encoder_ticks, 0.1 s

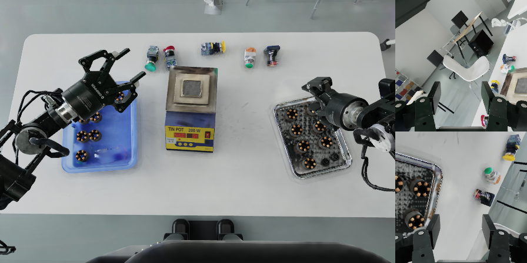R joints 40 -52 33 94 -19 -5 -35, 443 -268 143, 58 27 -77, 65 43 63, 55. L joints -25 44 -48 -88 -22 -21 9, 463 167 276, 69 -72 -8, -56 -47 -69, 58. Camera 135 1 859, 28 3 -96, 2 -100 -3
2505,1453,2419,3113,1830,1986,1648,55,1760,2554,1502,1046,1801,1804,2155,58

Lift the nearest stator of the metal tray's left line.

2521,1432,2385,3124,1781,2053,1616,55,1739,2552,1513,1030,1774,1790,2208,57
